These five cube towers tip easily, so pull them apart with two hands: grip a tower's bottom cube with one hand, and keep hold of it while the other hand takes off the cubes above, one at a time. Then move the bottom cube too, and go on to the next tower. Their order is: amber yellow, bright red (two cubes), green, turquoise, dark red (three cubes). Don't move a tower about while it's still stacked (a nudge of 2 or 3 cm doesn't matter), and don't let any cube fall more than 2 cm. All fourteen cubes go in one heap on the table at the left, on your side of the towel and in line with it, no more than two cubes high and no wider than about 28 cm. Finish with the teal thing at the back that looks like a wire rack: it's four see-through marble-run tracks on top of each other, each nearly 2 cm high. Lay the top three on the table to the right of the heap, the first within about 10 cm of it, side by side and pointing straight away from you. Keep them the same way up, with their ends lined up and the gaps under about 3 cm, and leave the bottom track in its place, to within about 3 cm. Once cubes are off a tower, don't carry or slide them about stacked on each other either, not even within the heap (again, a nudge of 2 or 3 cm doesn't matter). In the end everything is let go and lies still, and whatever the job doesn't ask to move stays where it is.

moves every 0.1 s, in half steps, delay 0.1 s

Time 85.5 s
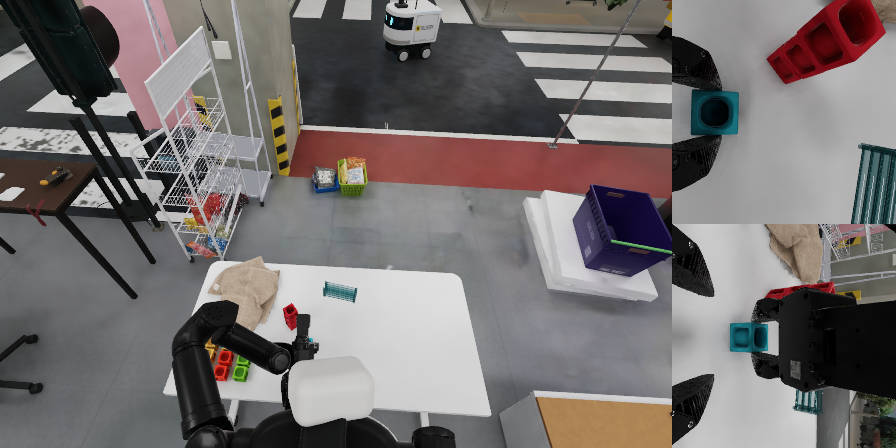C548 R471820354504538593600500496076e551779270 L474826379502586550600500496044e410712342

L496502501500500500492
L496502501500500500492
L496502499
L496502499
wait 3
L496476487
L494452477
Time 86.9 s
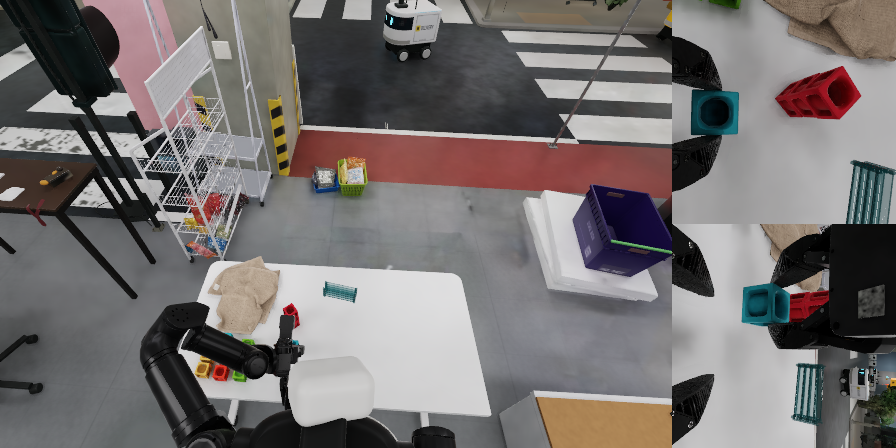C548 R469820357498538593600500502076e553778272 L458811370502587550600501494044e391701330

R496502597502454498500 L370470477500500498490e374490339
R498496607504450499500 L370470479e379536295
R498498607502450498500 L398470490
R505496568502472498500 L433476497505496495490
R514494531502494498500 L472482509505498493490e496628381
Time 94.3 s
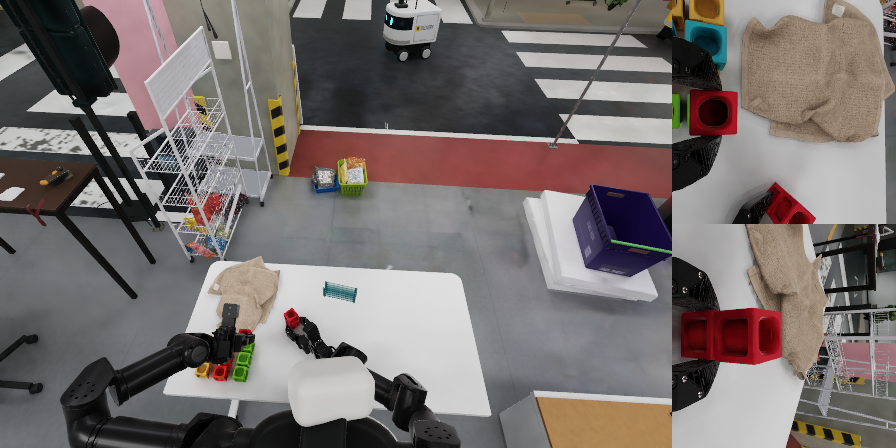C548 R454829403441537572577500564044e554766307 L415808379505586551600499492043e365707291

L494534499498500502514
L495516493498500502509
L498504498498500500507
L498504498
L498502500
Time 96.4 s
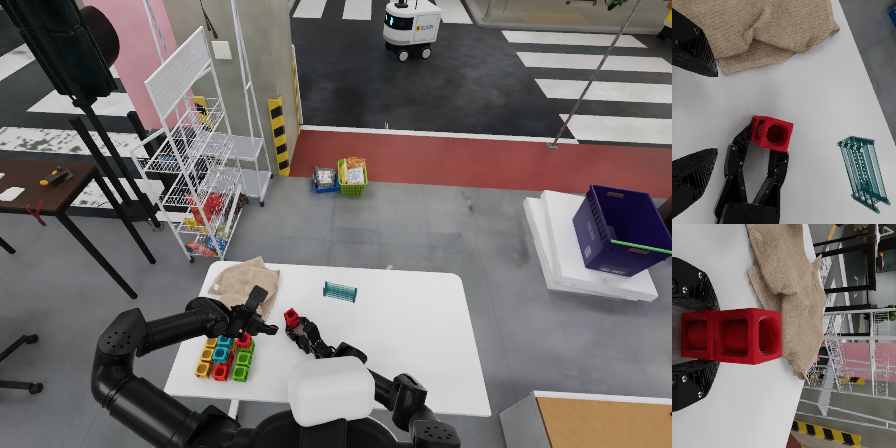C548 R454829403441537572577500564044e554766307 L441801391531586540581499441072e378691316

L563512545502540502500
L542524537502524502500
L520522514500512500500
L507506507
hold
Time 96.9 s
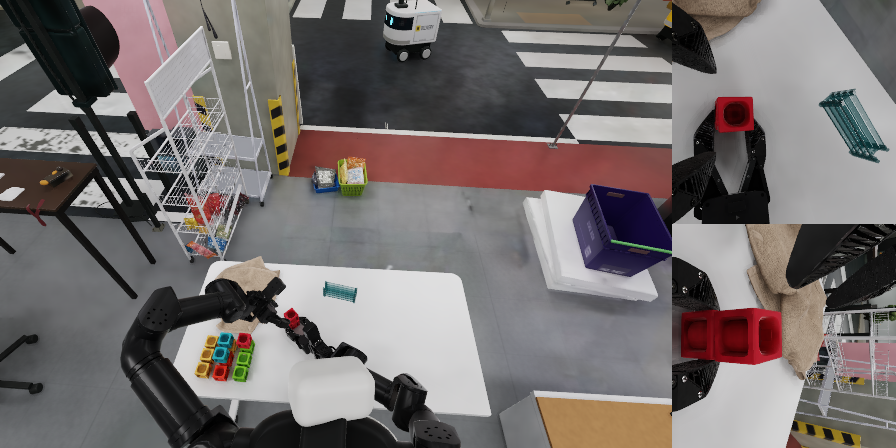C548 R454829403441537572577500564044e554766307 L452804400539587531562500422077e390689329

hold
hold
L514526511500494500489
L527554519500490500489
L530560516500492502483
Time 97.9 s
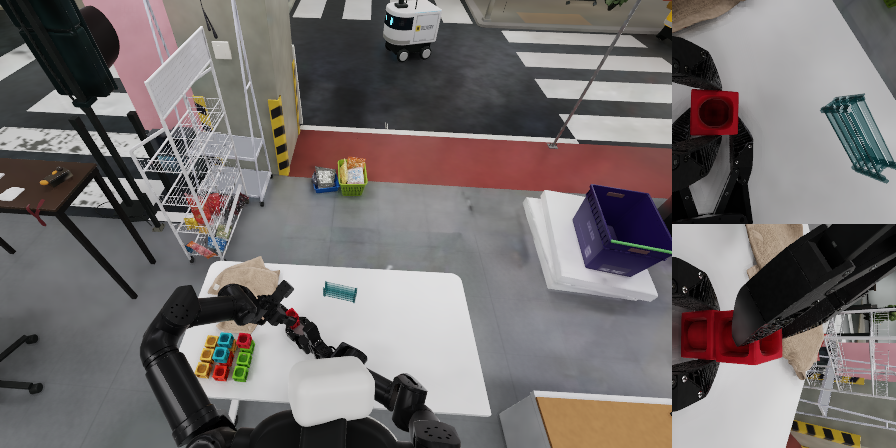C548 R454829403441537572577500564044e554766307 L458815404537586534568500427044e396696335

L500500500500500500492
L500500502500500500492
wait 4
L488480488500494500477
L474460475500488500490
L449448447500474500490
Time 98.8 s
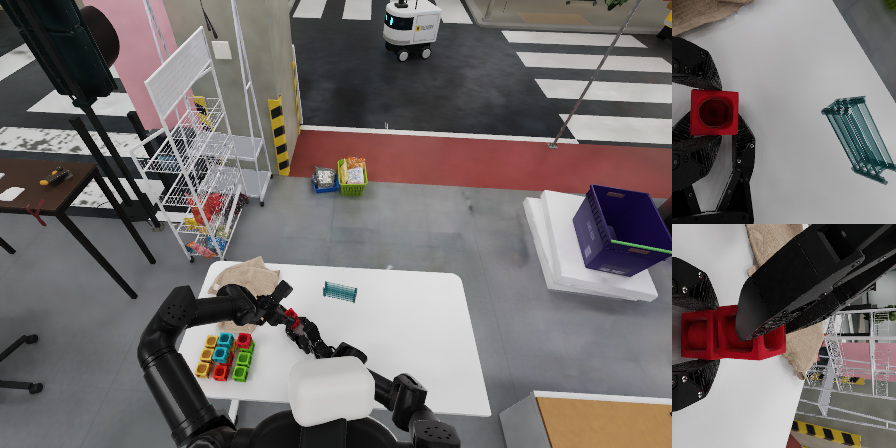C548 R454829403441537572577500564044e554766307 L456813402536587535570500429044e393695332

L431448426500462500490
L423458404498456498490
L422464399499454496490
L422470395499454496490
L424468398501452496490
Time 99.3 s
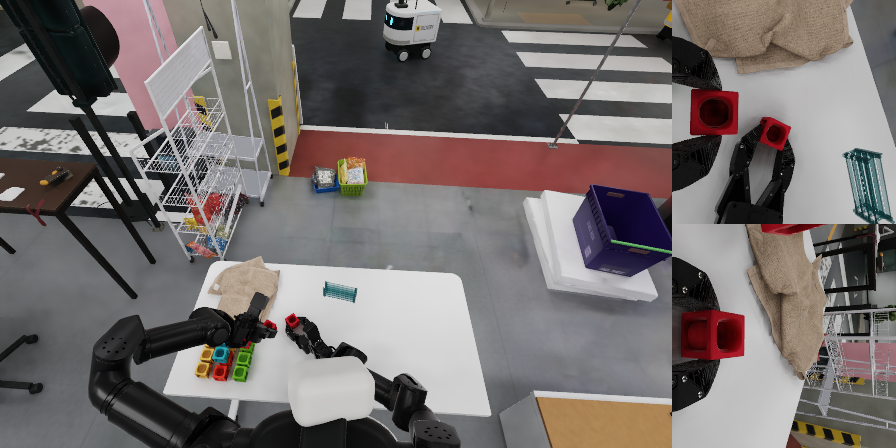C548 R454829403441537572577500564044e554766307 L436802383520587546591501458043e373697308

L428470400501454496490
L431472405501456494490
L441496436503470494490
L444520461503484494490
L459558490500494498490
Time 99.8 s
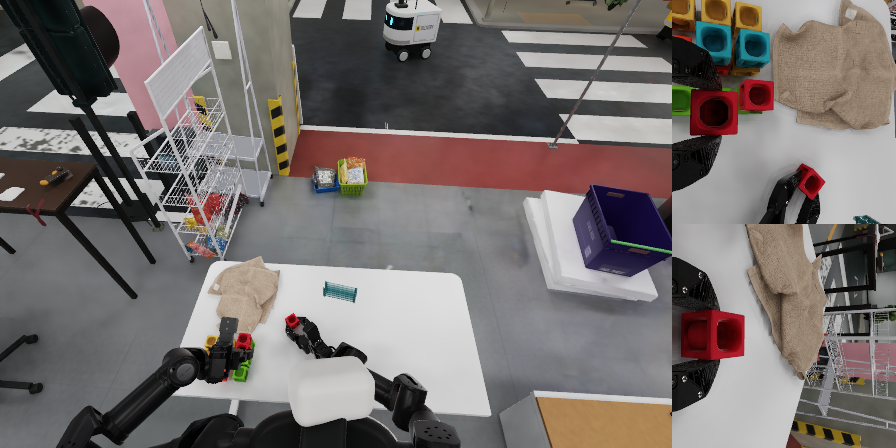C548 R454829403441537572577500564044e554766307 L417799361505587550599501490043e366725269

L474582517
L492578519
L498560512
L501530506498500500514
L500512500498500500509
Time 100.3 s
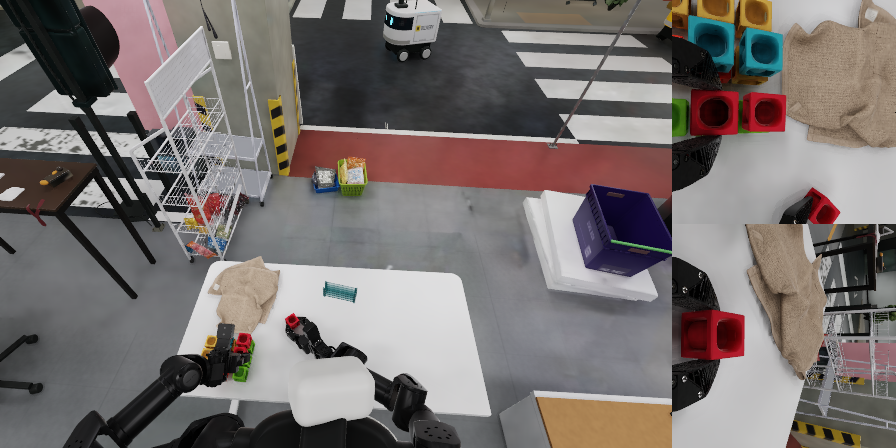C548 R454829403441537572577500564044e554766307 L413814364504586550600500492044e367728268

L502502500500500500507
hold
hold
hold
hold
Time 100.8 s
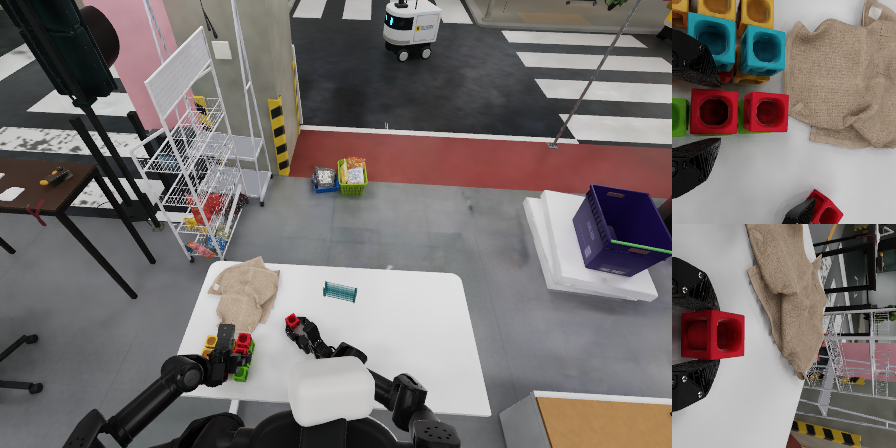C548 R454829403441537572577500564044e554766307 L413815364504587550600500492051e367727269

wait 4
R500500500500500500533 L505474497500500500506
R500500500500500500533 L507450493500500500506
R498494502500500502528 L537450528502512498511
R497488504502500502513 L562466557502522498508
R513476486 L561488565500532502510
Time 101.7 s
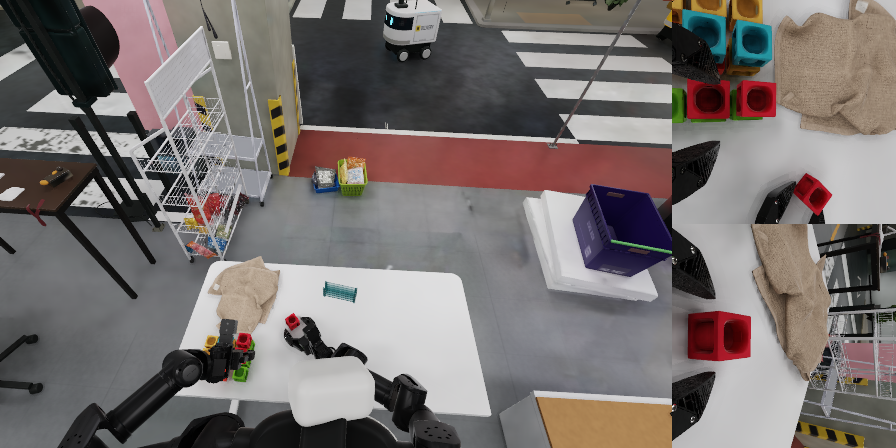C548 R455830403441538571577500564074e555766307 L419807367508586550599499487059e367722275

R515480487 L542504545499530504507
R521480474 L543518551498544510505
R539470446 L573524567497556507507e577418651
R559464426 L589516588499560504506e588458637
R548478432 L588518590500560502509
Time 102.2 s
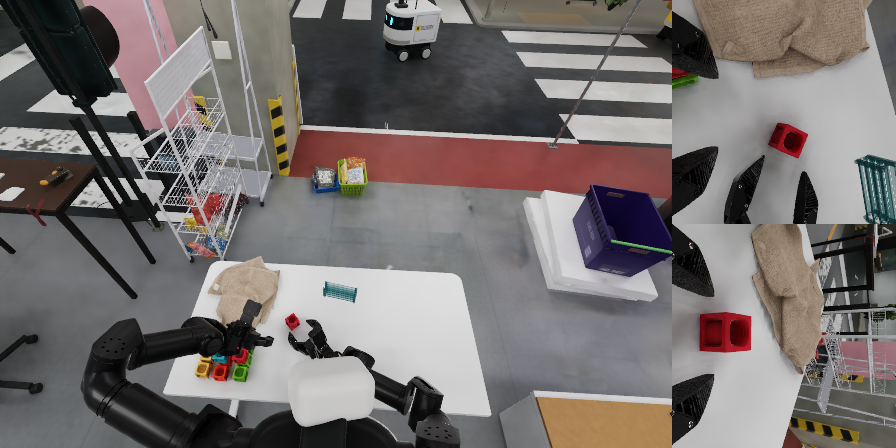C548 R462823395441537572577500563076e567766304 L436808383525586543587499451069e375692312

R533490445 L585522590502558502506
R516498470 L562532567502538502500
R504500489 L540540544502520502500
R496496499 L517528518500508502500
L507510505
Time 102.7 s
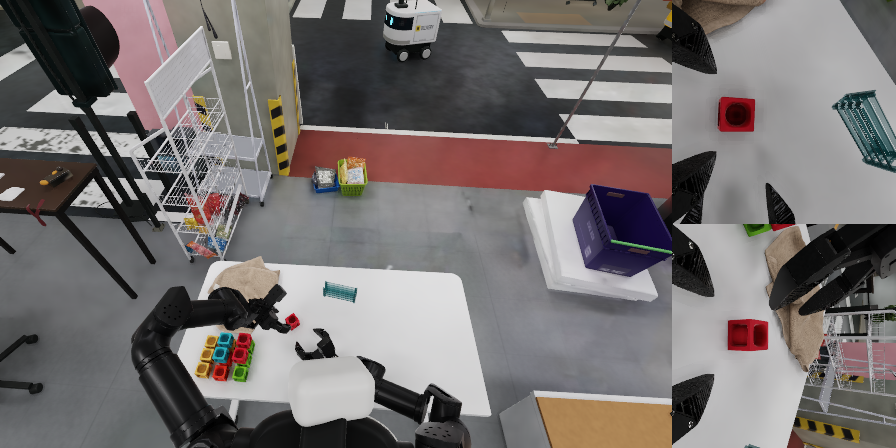C548 R469822387441538571577500564076e578766299 L452814399538587533565500424076e394692333

hold
hold
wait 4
L512526511500500500489
L525554519500502500489
L528560516498504500483
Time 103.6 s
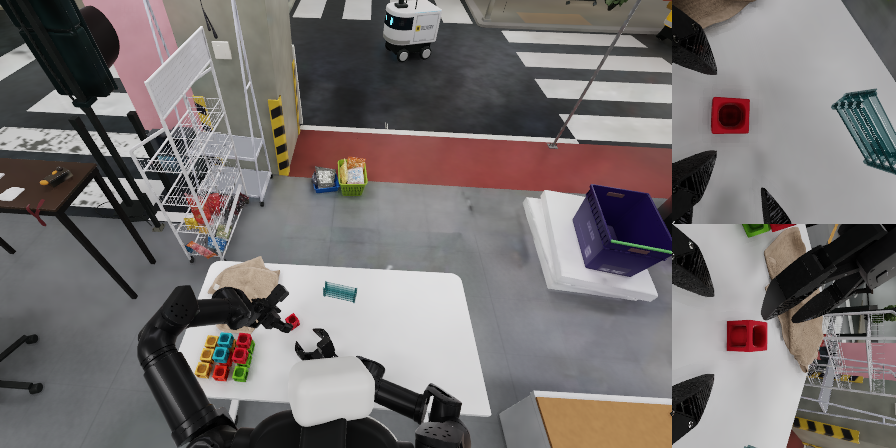C548 R468822387441537571577500564076e578766299 L454818401538587533564501423072e396694335

L524552513498504500488
L513528509500502500470
L506510501500500500474
L502500500500500498480
L502500500500500498492
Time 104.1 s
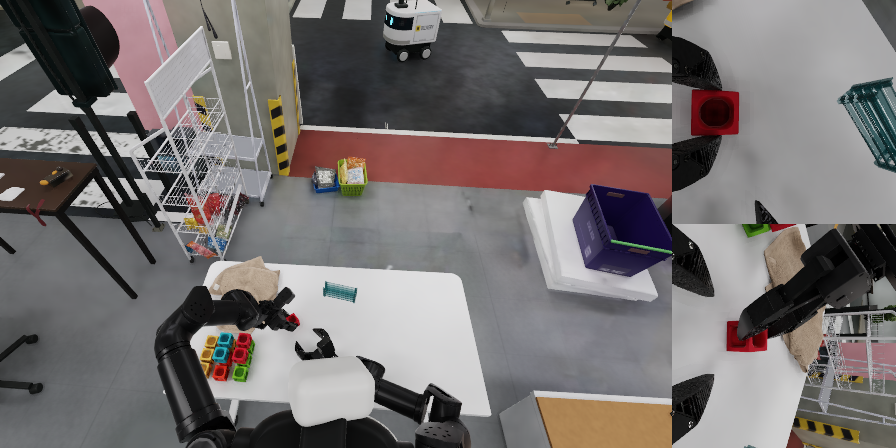C548 R468822387441537571577500564076e578766299 L458826403539587531563500422044e402701339

L498500500500500500492
L498500502500500500492
hold
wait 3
L488480488500496500490
L474460477500492500490
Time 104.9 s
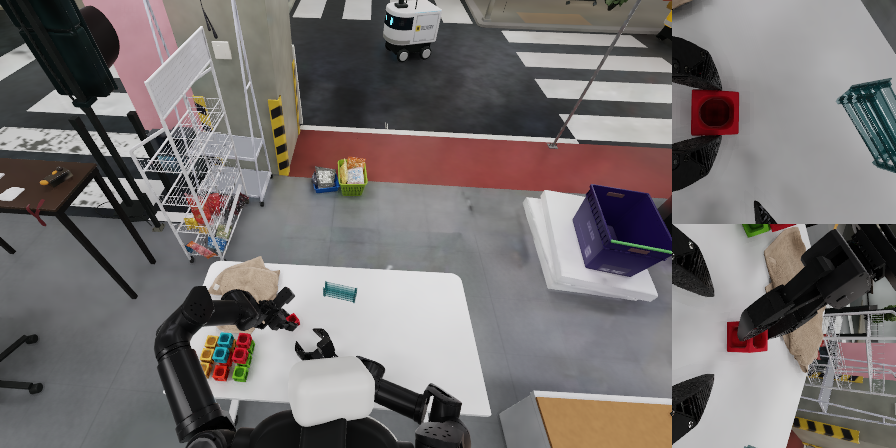C548 R468822387441537571577500564076e578766299 L458825403539587532563500423043e400700338

L456436453500480500490
L447422435500468500490
R521490516498498487500 L445416416498464498490
R542480535496494477500 L448416412500462498490
R560460556499492463491 L446420408500462498490
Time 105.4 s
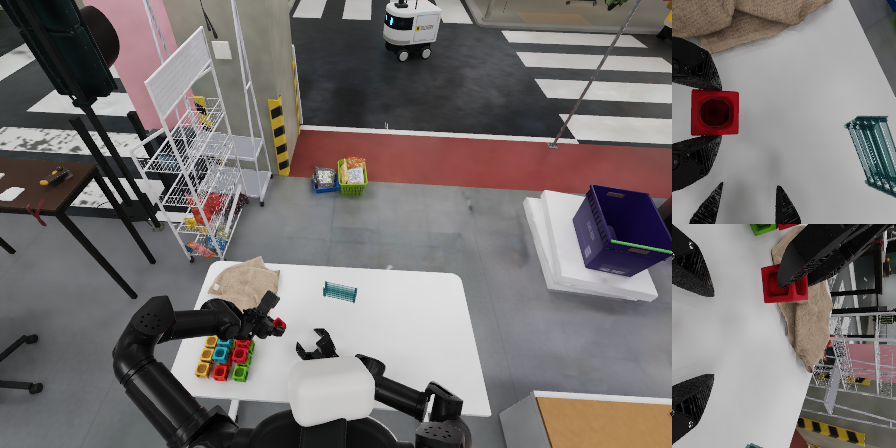C548 R471822388442543570576497565076e579763302 L445809389529587540580501440043e383693321

R566456560497488451491 L449422405499462496490
R563446563498486447487 L445430404501462496490e412634314
R562446567498486447491 L456444414501466494490e453722312
R533462541500492469495 L480456445503476493490e491686366
R533466539500494469492 L472456444508472491490e526648375
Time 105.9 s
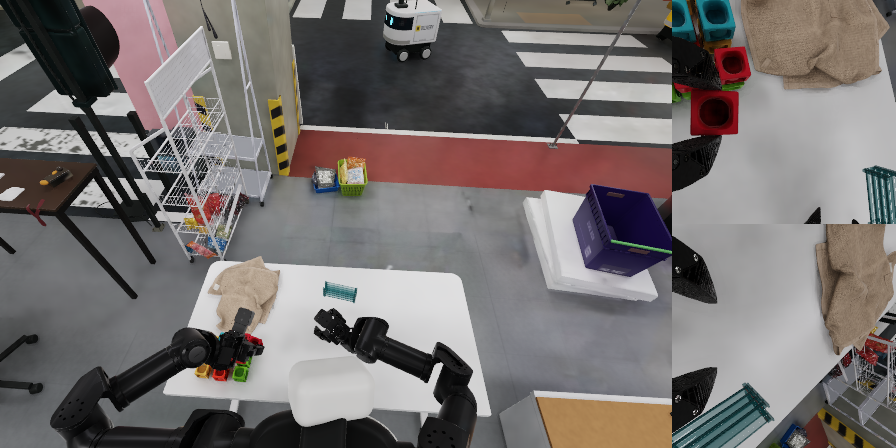C548 R487813401459566563561469573064e582746320 L429795365514588545595502468043e365714282

R556480539493490452494 L445460418505464497490
R561454565496488446490 L433484406501468496490
R563452565496488446492e439410564 L433500414502476498490
R567462566496488444490 L445540449502486500490
R569468566496488446493 L461572480
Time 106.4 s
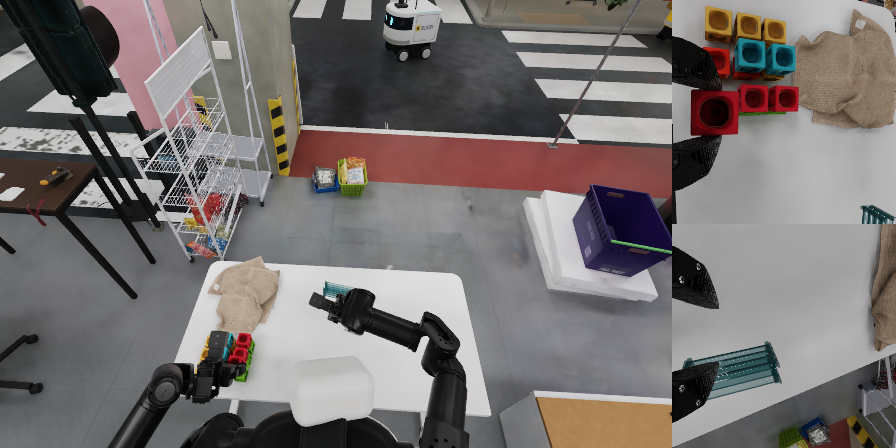C548 R501807412486582555537453580054e571729333 L415791346504587550600500490043e375739252

R552490557497492461495 L482594509
R540510548500496478500 L499602526e516524503
R521516520500500490500 L510582524e498504512
R515506505 L508562510
L507532505498500498514
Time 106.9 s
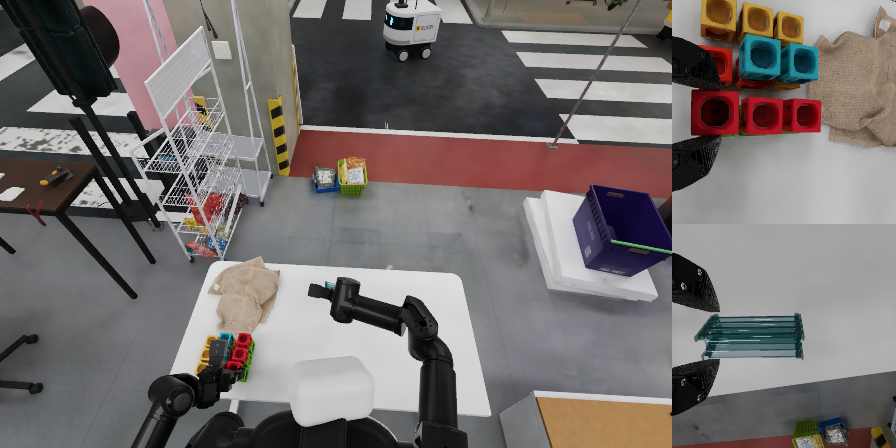C548 R510806423503584554521447582048e560718339 L411812350503586551600501492043e383747246

L506510501498500498509
L504500501500500500507
hold
hold
hold
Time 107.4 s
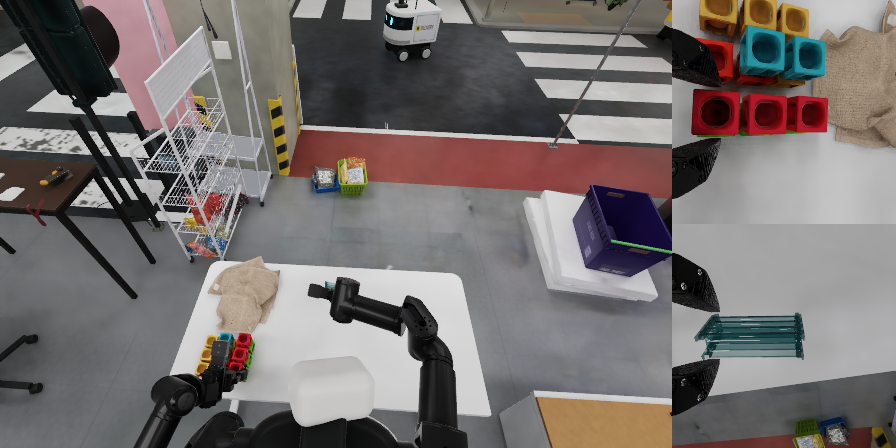C548 R510806423503584554521447582048e559718339 L411815350504586550600500492051e383748247

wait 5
R500520512500498500486 L496470491
R500540522500498500486 L493442484
R503554527498500498479 L465410489
R501554527498500500485 L445394491
R502540523500500500488 L435408502e458430496
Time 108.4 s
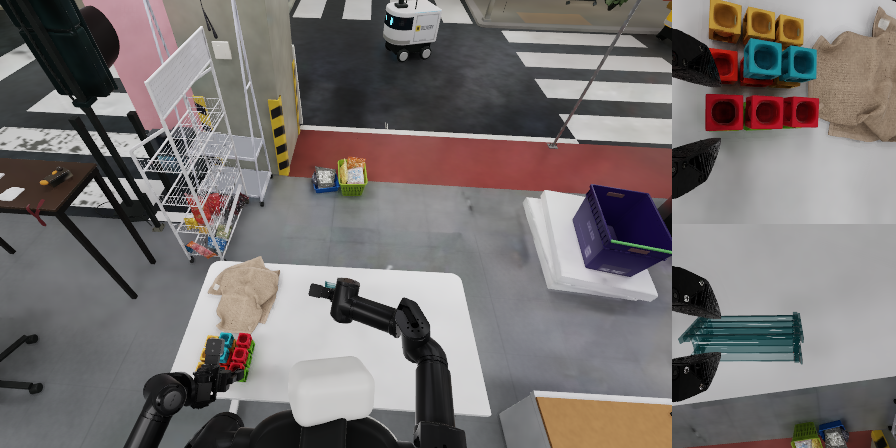C548 R509813427502585553520447583031e556721339 L410802347506587549600498491052e381744246

R507530518500500498493 L442434505e464434497
R500514508 L465470499
R500504502e499512496 L484490499
R500500502500500500477e503510496
R496502497500500502477
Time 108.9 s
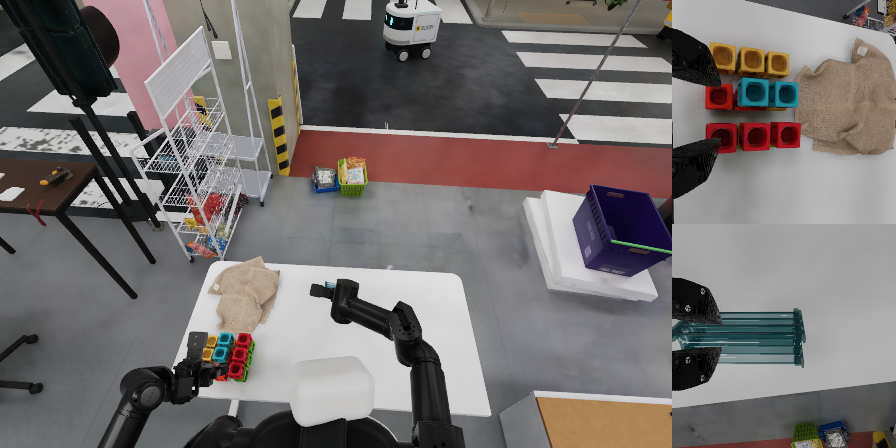C548 R510818430502584554520447583019e552725338 L401791347504586550600500492052e375734245

R500500500500500500484
hold
hold
hold
R500482500
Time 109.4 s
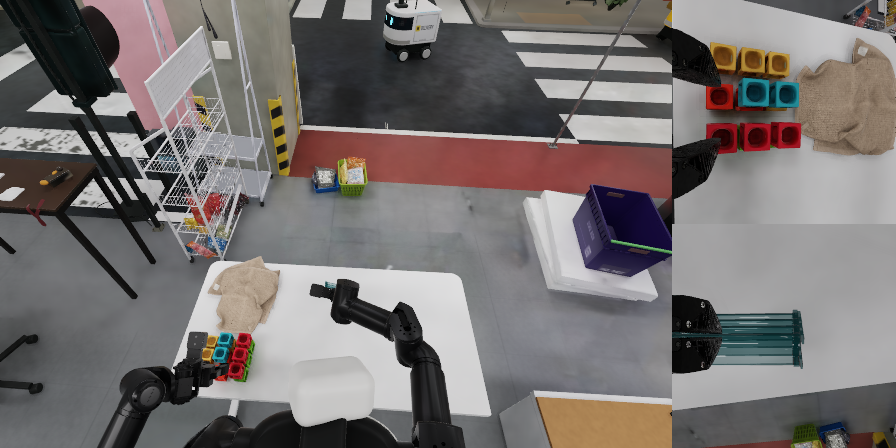C548 R510818430502585553520447583003e552725338 L401791347504586550600500492052e375734245

R500464500
R499450504
R499450504 Le492484498
R497470504 Le492484498
R499488504
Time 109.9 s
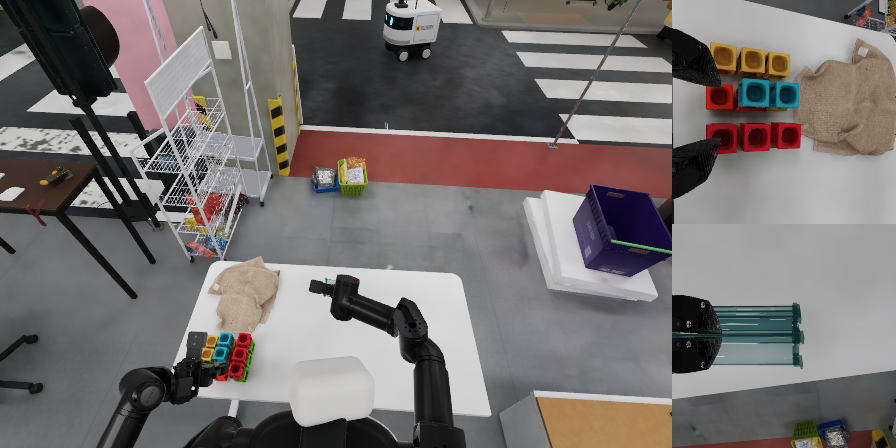C548 R510810430502585553520447583003e555721339 L401791347504586550600500492052e375733245

hold
hold
hold
hold
hold
hold
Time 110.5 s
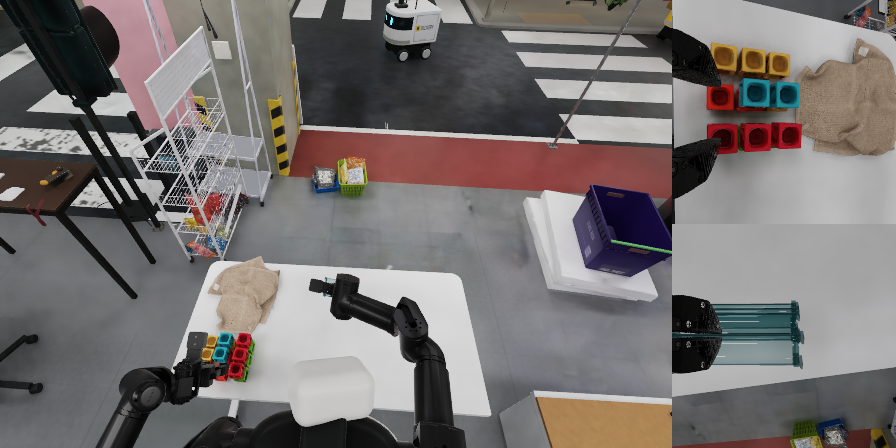C548 R510809430502585553520447583003e555720339 L401791347504586550600500492052e374732245

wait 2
R485498475502490500498
R469496449502482500498
R451500429502462502498
R441500425502448502498
R448508423502444500498
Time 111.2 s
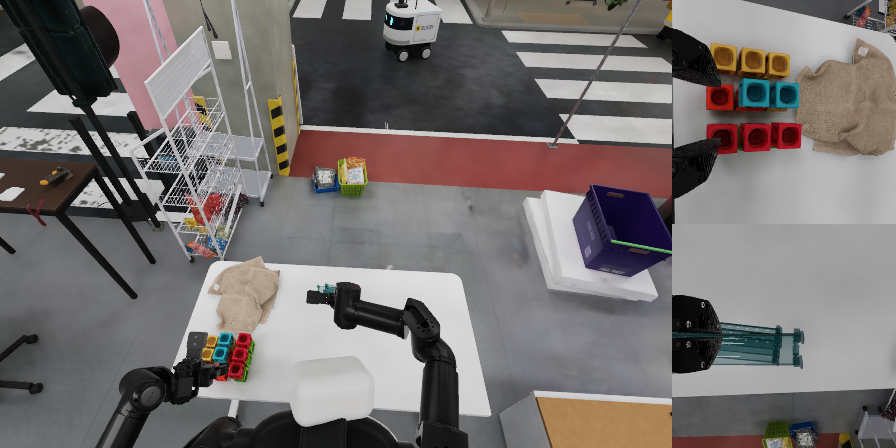C548 R503809420490584554505446584002e564719338 L401791347504586550600500492052e374732245

R443508426504442501498e555490488
R445514426504442501498e545494488
R445516428504444501498
R445516428502444500498
R446514433502444500498
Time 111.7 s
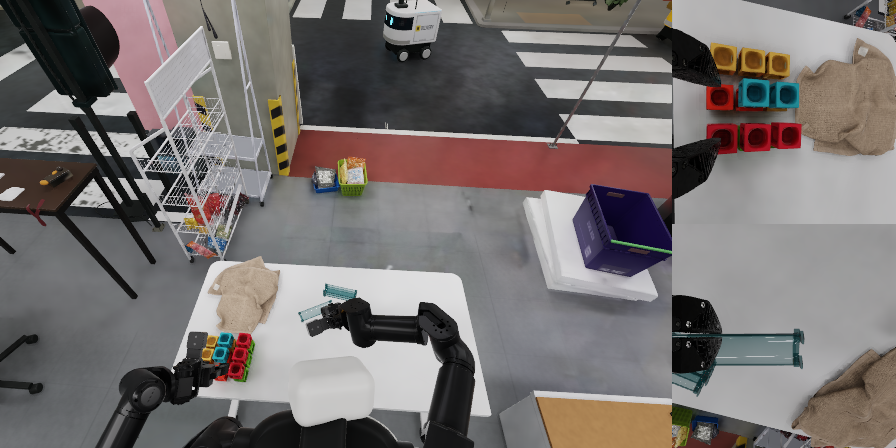C548 R486811402462581544464443574002e575716336 L401791347504586550600500492052e374732245

R447514435504444501498
R447516437504446499498
R445516434504446499498
R442514434504444501498e477518504
R445516436504444501498e469526504
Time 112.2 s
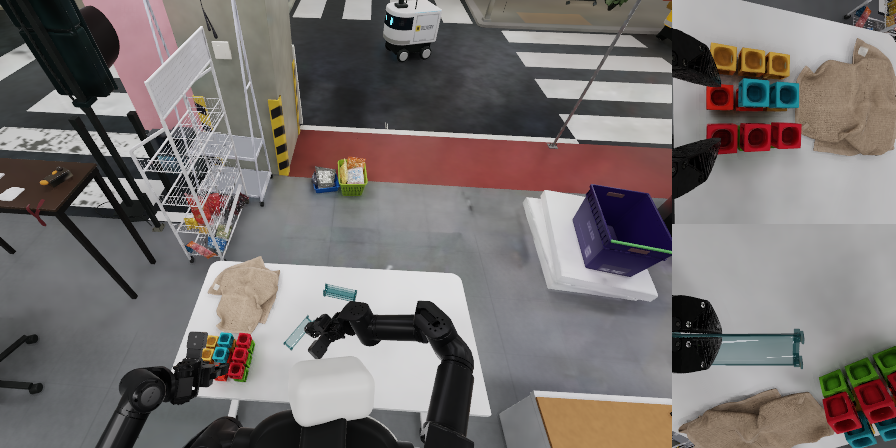C548 R471814384444580521433441545002e573714337 L401791347504586550600500492052e374732245

R441516436504446503498
R432518432504448503498
R428524431504450503498
R423546436502470500498e428556494
R420564448502490498498e436576482
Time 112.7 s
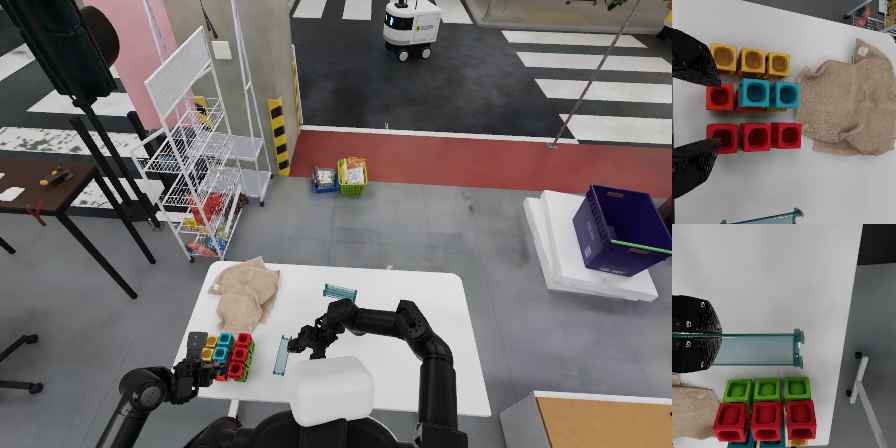C548 R455818367438579496422439508002e559720338 L401791347504586550600500492052e374732245

R436562461
R457548481
R485528503500500500514
R494512497500500500513e495516493
R496500497500500502511
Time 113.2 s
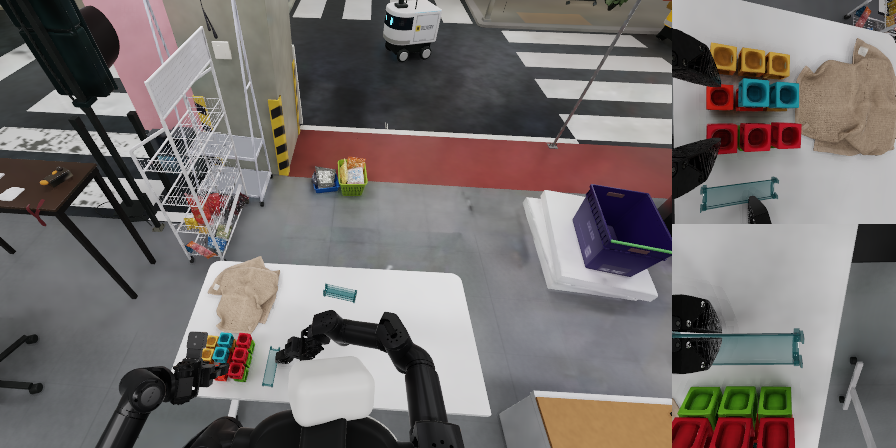C548 R444829361439579495421439506006e549731335 L401791347504586550600500492052e374732245

R498500498500500502505
hold
hold
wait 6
R515480505
R531458510
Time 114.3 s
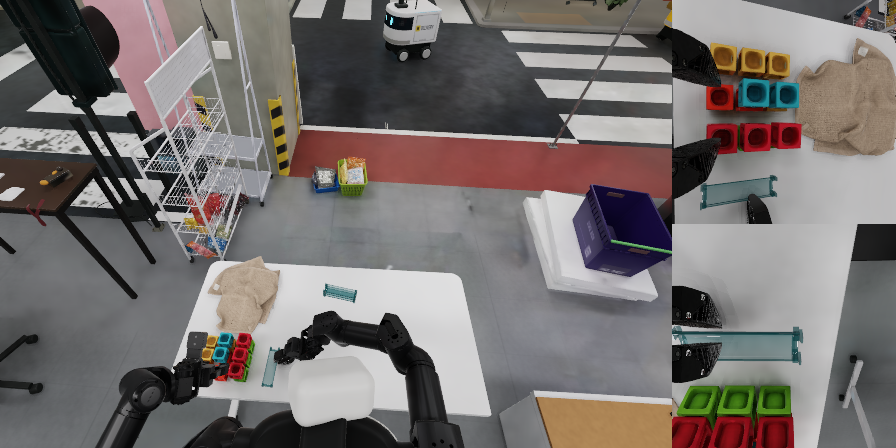C548 R444829361438578494422438506014e551732335 L401791347504586550600500492052e374732245

R555450541498512500500
R569452562498522500500e580490497
R574464571498538500508e591506485
R559472562495550503508
R552480545493550503510
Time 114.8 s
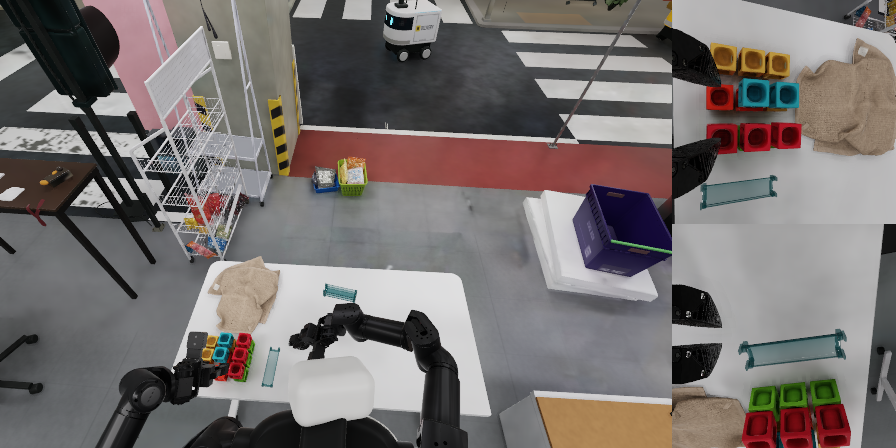C548 R460819375439579507424439524017e567729334 L401791347504586550600500492052e374732245

R552482547494550501507
R554482549493550503508
R554480549493550503506
R555482551494552501508
R551482551494550501506e511522484
